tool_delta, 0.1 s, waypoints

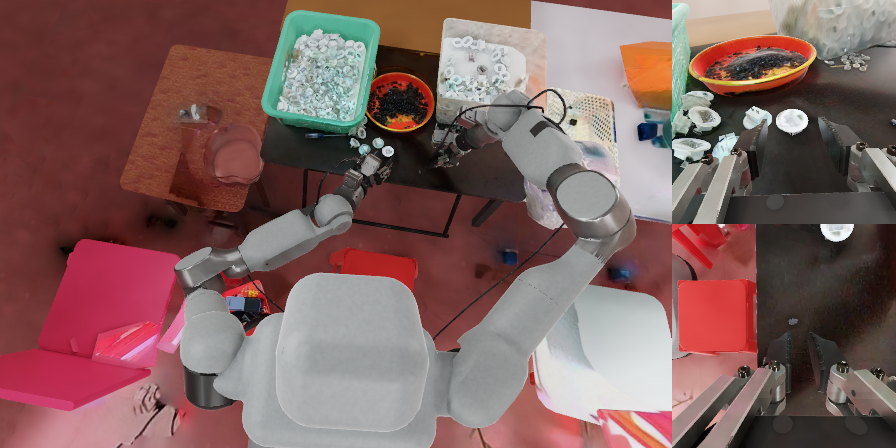R 288 1083 580, -37 93 7, 18 0 98, 18. L 157 1107 621, 50 39 78, 84 0 -54, 46. Camera 1139, 1 94 34, 100 -1 0

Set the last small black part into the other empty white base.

R500500504502499496499 L500500500500501500501
